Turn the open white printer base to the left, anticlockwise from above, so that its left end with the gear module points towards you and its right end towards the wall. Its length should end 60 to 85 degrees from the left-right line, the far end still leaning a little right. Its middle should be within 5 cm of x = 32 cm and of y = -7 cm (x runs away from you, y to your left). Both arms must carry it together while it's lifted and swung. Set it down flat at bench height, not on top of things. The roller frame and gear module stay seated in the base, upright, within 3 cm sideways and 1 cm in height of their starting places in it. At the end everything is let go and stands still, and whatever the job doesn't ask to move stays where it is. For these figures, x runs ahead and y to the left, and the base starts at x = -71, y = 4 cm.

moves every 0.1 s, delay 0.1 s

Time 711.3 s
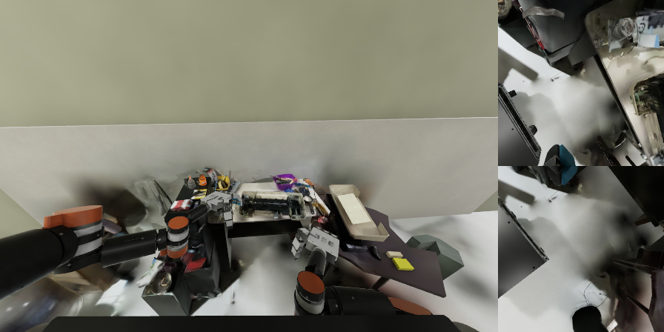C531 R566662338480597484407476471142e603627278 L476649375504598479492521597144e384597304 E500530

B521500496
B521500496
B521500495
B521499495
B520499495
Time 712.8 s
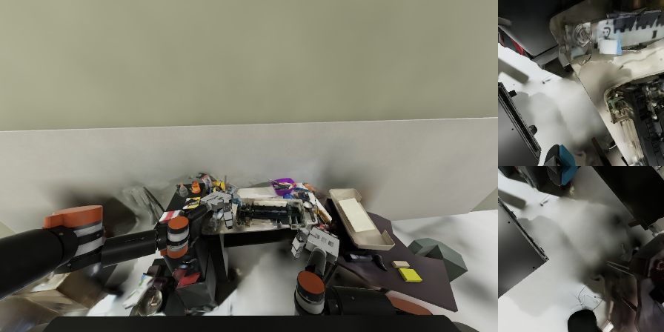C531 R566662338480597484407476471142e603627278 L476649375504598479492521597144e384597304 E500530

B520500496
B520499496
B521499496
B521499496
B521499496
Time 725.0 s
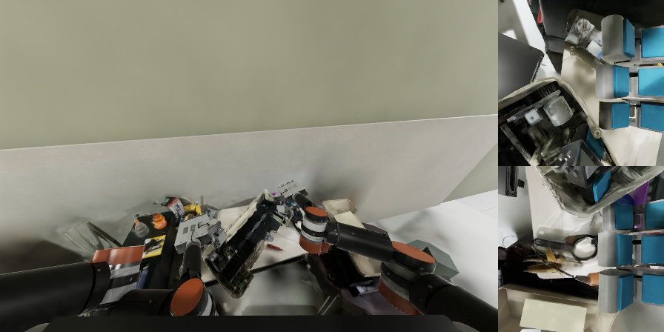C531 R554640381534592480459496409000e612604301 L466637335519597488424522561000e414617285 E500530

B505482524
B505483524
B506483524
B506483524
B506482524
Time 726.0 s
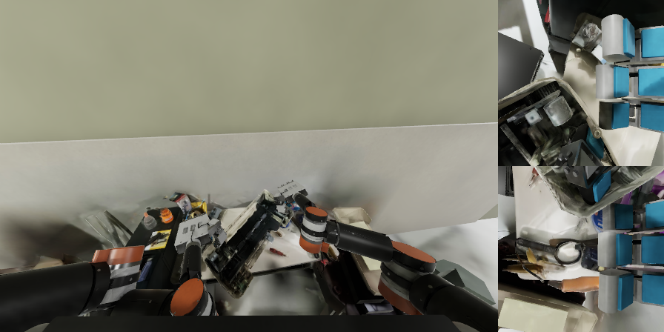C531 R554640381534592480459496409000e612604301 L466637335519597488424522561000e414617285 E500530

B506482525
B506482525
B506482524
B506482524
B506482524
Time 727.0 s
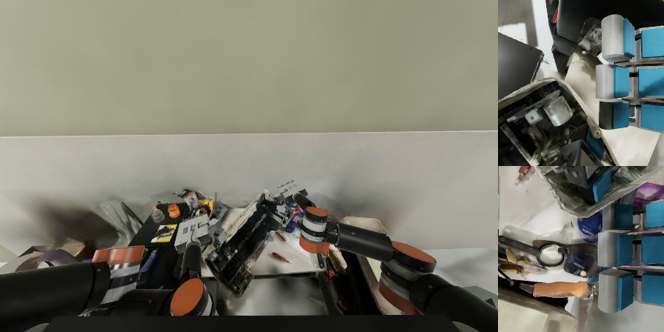C531 R554640381534592480459496409000e612604301 L466637335519597488424522561000e414617285 E500530

B506482524
B506482524
B505482524
B505482524
B505482524
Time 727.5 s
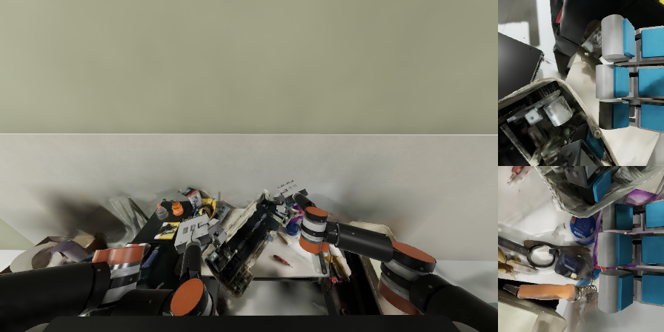C531 R554640381534592480459496409000e612604301 L466637335519597488424522561000e414617285 E500530

B505482524
B506482524
B506482525
B506482524
B506482524
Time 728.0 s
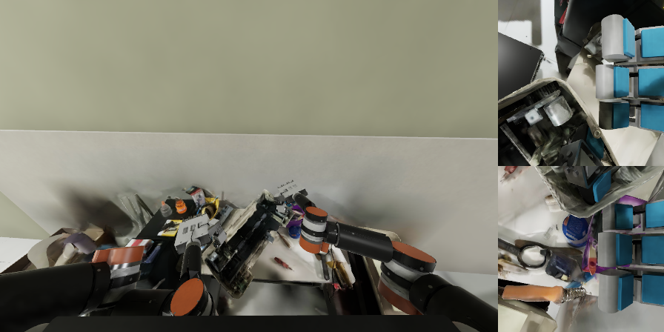C531 R554640381534592480459496409000e612604301 L466637335519597488424522561000e414617285 E500530

B505482525
B505482524
B505482524
B505482524
B505481524
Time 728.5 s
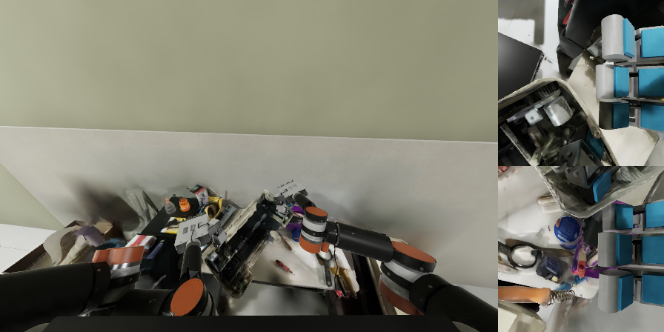C531 R554640381534592480459496409000e612604301 L466637335519597488424522561000e414617285 E500530

B505481524
B506481525
B506482524
B506482525
B505482524
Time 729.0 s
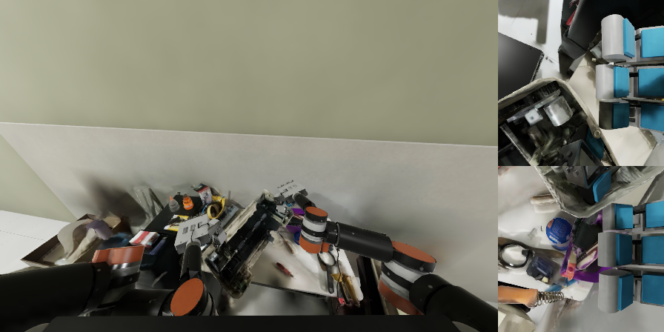C531 R554640381534592480459496409000e612604301 L466637335519597488424522561000e414617285 E500530

B505482524
B505482524
B505482524
B505482525
B505482524
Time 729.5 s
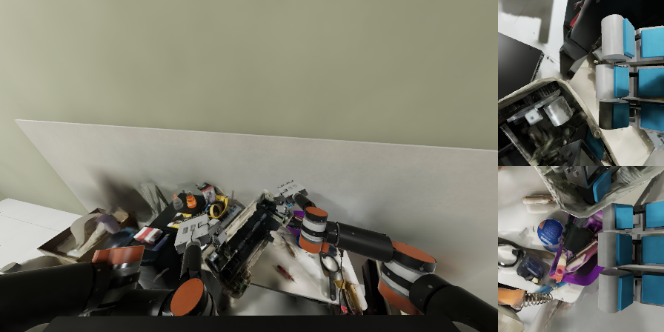C531 R554640381534592480459496409000e612604301 L466637335519597488424522561000e414617285 E500530

B505481525
B506481524
B506481524
B506481524
B505482524
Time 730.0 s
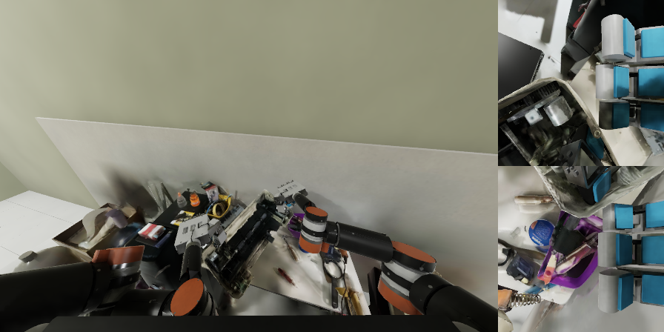C531 R554640381534592480459496409000e612604301 L466637335519597488424522561000e414617285 E500530

B505482524
B505482525
B505482525
B505482525
B505482524
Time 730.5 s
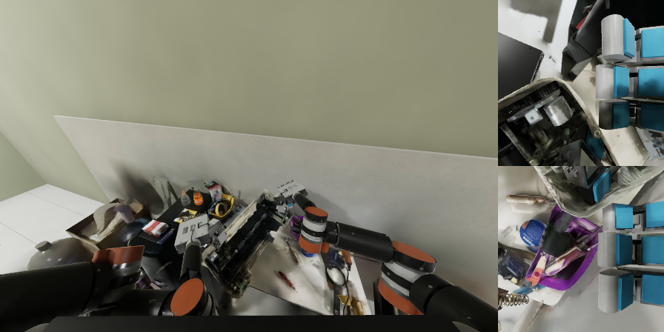C531 R554640381534592480459496409000e612604301 L466637335519597488424522561000e414617285 E500530

B505482524
B505481524
B505481524
B505481524
B505482524
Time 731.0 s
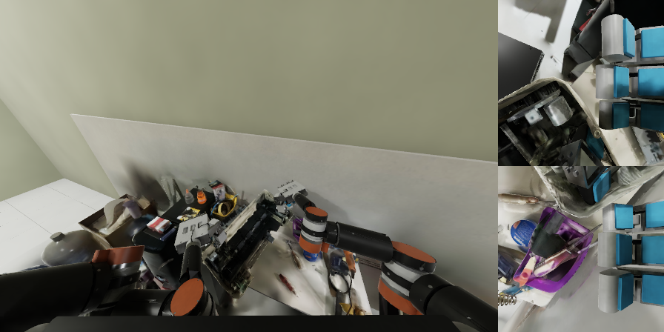C531 R554640381534592480459496409000e612604301 L466637335519597488424522561000e414617285 E500530

B505482524
B505482524
B505482524
B505481525
B505481524
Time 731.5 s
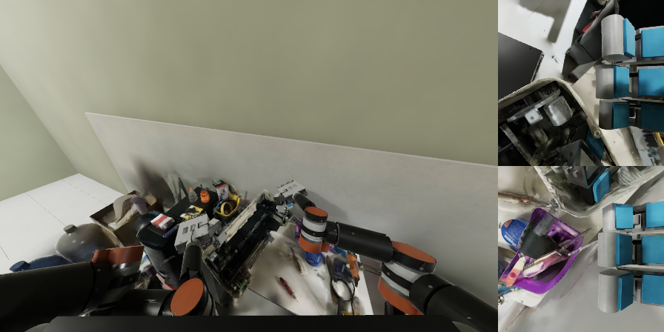C531 R554640381534592480459496409000e612604301 L466637335519597488424522561000e414617285 E500530

B505481524
B504486519
B503490513
B502495508
hold
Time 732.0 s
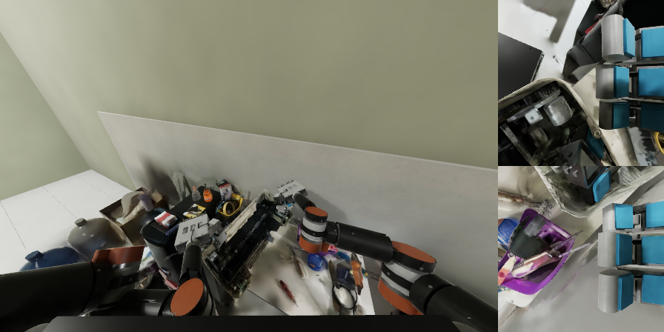C531 R554640381534592480459496409000e612604301 L466637335519597488424522561000e414617285 E500530

hold
hold
hold
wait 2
R499503500 L501503501
R499508500 L501507501
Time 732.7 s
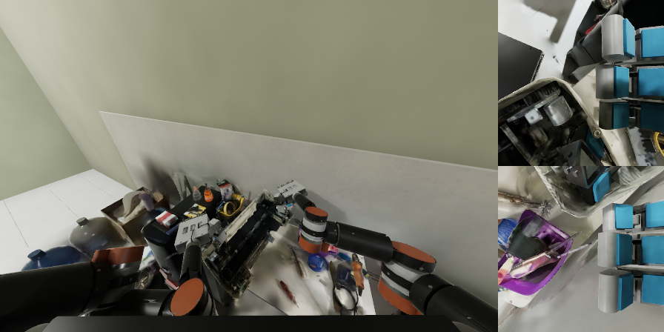C531 R554641381534592481459496409000e612605301 L466637335519597488424522561000e414617285 E500530

R501515499500500502500 L502512501
R503519499 L504515501500500501500
R505524499e501516489 L505519501
R506527499499500501500e501517487 L507521501500501501500
R506528498498501502500 L507522501
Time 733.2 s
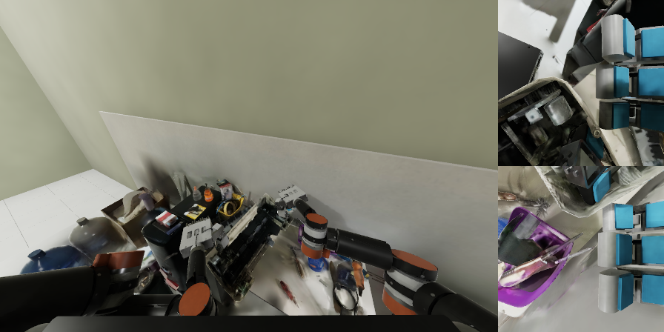C531 R556652381533592480459495409000e613610297 L468646336517598488424521562000e414620282 E500530

R506528499 L507522501499501500500
R504528499499500501500 L505523501
R502528499 L503523501499500501500
R500528499499500502500 L501523500
R500529499 L501523499
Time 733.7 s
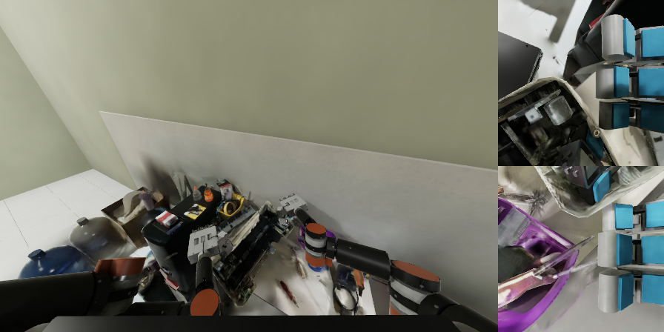C531 R558666381530593479458493409000e613616293 L470659336515598486424521562000e414622279 E500530

R500529499 L501523500500500501500
R499528499499500501500 L500523500
R499524499 L501520499499500501500
R499520499 L501517499
R499516499 L501512500e502505491
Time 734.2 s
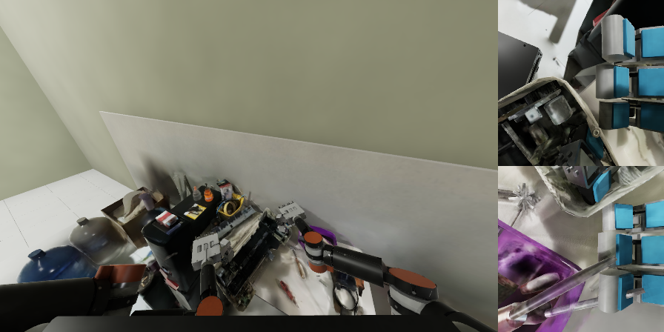C531 R558680381528593478458491410000e611618290 L470671336514598485424520561000e415624276 E500530

R500513499500500501500 L500510500e502505491
R499508499 L500508500
R499505500 L501504500
R499502500
hold
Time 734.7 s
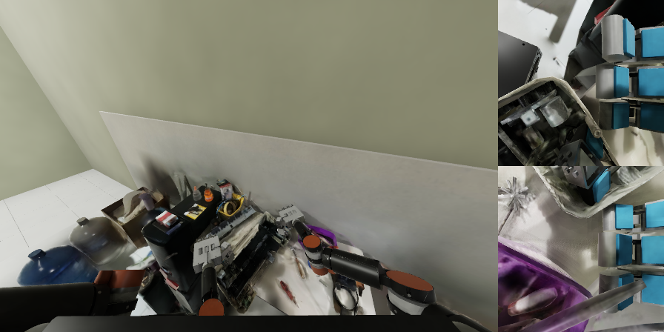C531 R557684381528593478458491410000e609619289 L470674336514598485424520561000e415625273 E500530

hold
hold
R500500500499500500514 L500499500500500500514
R500499500499500500508 L500499500500500500508
R499498500500500500508 L501498500500500500508
R499498499 L500498500
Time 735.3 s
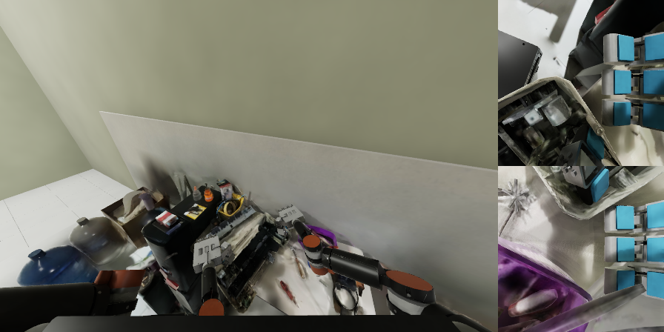C531 R557684381528593477458490410009e609619289 L470674336514598485424520562009e415625273 E500530

R499497499500500500509 L500497500500500500509
R500497499500500500507 L500496500500500500507
R500495499500500500507 L500494501500500500507
R500492499500500500505 L499492501500500500505
R500485499500500500505 L499486500500500500505e500501498
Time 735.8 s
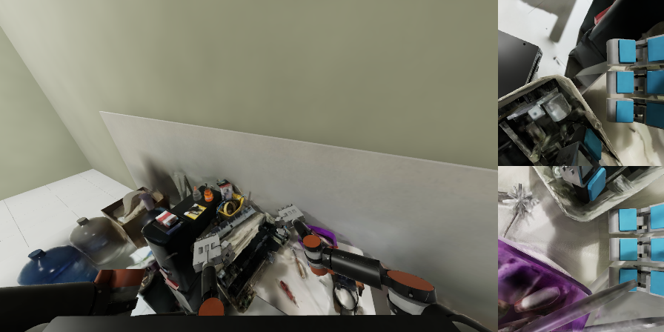C531 R556682380528593478458491410020e611619290 L471671336514598485424520562019e415625274 E500530

R499480499 L500482500e501501498
R497470497500500500508e508491509 L500475500500500499508
R496462495500500499507e508489511 L499467500501500499507
R493458492501500498512 L499464500501500499513
R489457489501500499510 L500463501501500498510
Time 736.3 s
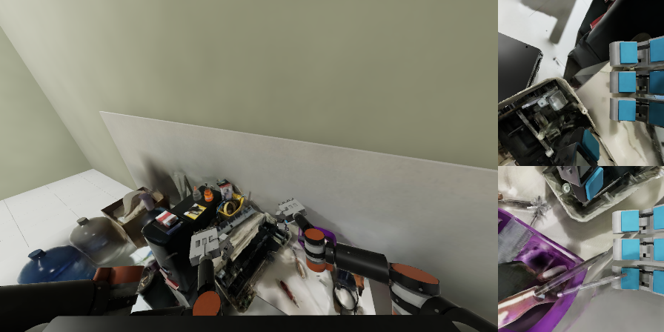C531 R555665378530593478458493410032e613616293 L470656336514598486424520562032e415624276 E500530

R488464489500499500512 L501469501501500498512
R490471490500499499509 L500475500501500498509
R494480493500500499505 L500483500501500499505
R495487496 L500490501
R498494498 L500495500
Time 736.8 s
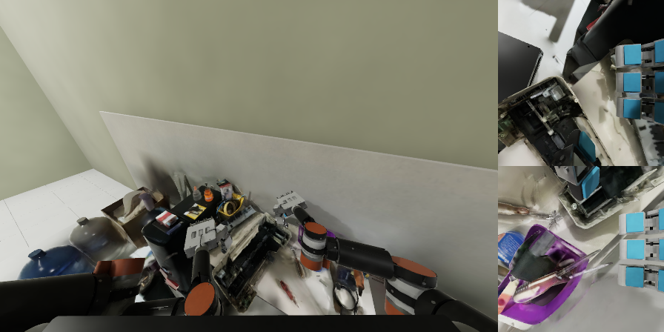C531 R551651373531593479458493410043e612613295 L470645336517598488425521562043e416621279 E500530

R499498499
hold
hold
hold
hold
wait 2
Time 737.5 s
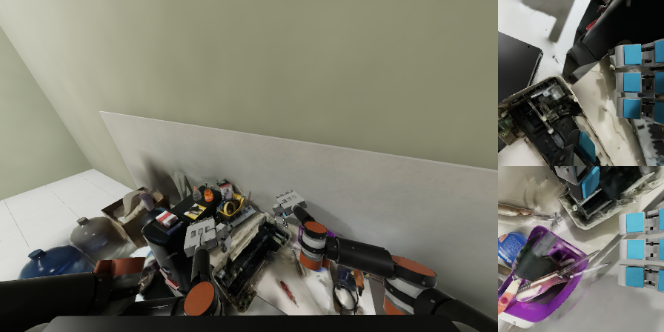C531 R551651373531593479458493410043e612612296 L470644336517598488425521562043e417621279 E500530

hold
hold
hold
hold
hold
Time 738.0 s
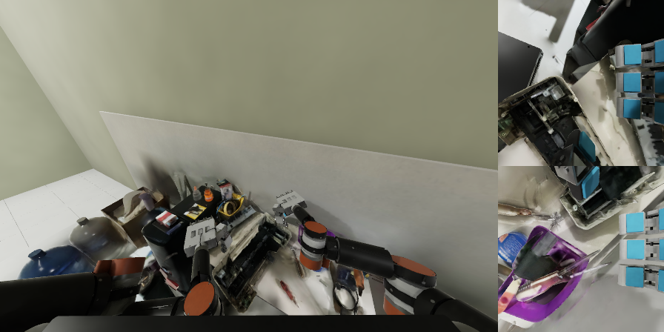C531 R551651373531593479458493409043e612612296 L470644336517598488425521562043e417621279 E500530

hold
hold
hold
hold
hold
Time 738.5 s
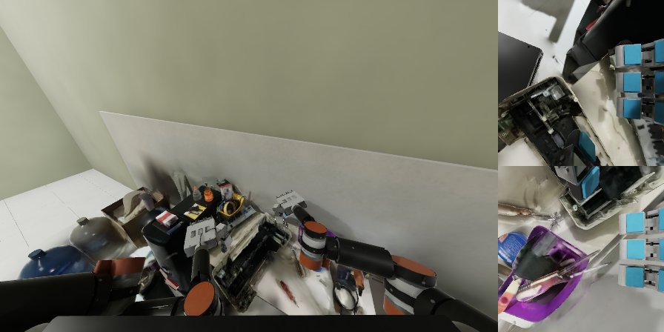C531 R551651373531593479458493409043e612612296 L470644336517598488425521562043e417621279 E500530

done
